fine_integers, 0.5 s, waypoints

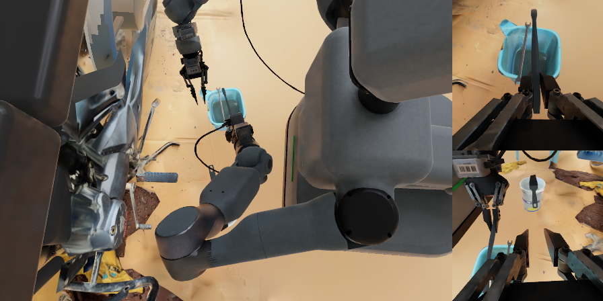R 361 -155 291, -23 79 -57, 95 30 3, 23. L 249 -122 207, 22 -64 -73, -93 -36 4, 10. Camera 253 251 1383, 1 -22 -98, -100 -7 0
36086,-15522,29075,-13304,-18503,-7291,2298,24867,-12245,20727,21360,-14379,8036,1041

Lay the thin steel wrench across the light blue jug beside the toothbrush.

36105,-15500,29092,-13281,-18537,-7279,2346,24251,-15772,17867,19447,-15249,8850,0
